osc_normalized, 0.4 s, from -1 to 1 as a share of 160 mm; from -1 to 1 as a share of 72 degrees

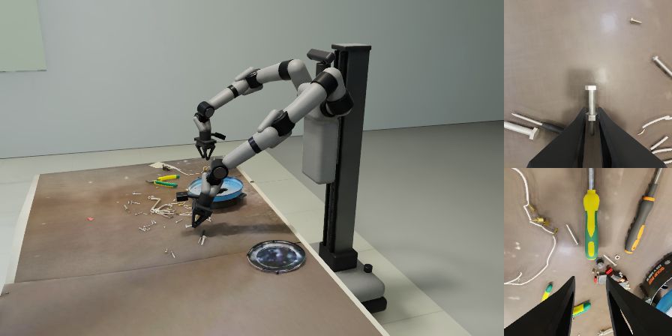R 400 -367 109, 2 0 -100, -34 94 -1, 33. L 580 135 19, 41 -7 -91, -16 -99 0, 14. Camera 923 1697 825, -33 -88 -34, -94 35 0

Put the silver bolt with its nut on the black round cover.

[-0.002, 0.001, -0.001, 0.000, 0.000, 0.000, 0.23, -0.144, 0.287, 0.258, -0.003, -0.005, -0.157, 1.00]
